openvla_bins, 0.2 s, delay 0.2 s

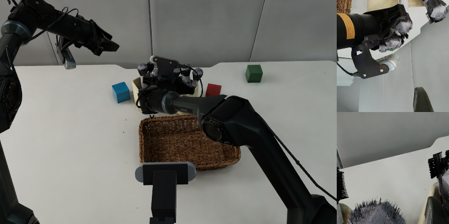R 24 -108 1029, 33 -34 88, 94 25 -25, 18. L -162 -191 865, 67 15 73, -47 -68 57, 40. Camera 834, 0 -66 -75

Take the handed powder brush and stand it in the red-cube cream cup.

128 129 128 128 128 128 0 128 128 128 128 128 128 100
